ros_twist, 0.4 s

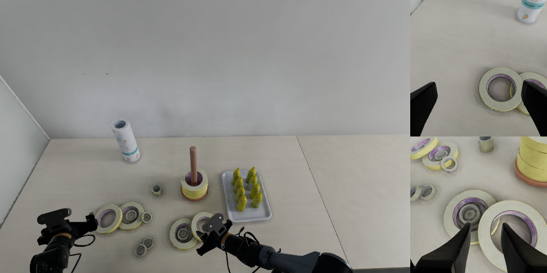R 191 -75 99, 52 59 -62, 66 -74 -16, 36. L 204 365 198, 71 26 -66, 31 -95 -4, 99. Camera -92 -54 963, 66 -4 -75, -4 -100 2

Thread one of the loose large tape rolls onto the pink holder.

right_twist: {linear: {x: 0.000, y: -0.001, z: -0.031}, angular: {x: -0.06, y: 0.05, z: 0.01}}
right_gripper: {position: 0.036}
left_twist: {linear: {x: 0.000, y: 0.000, z: 0.000}, angular: {x: 0.00, y: 0.00, z: 0.00}}
left_gripper: {position: 0.099}
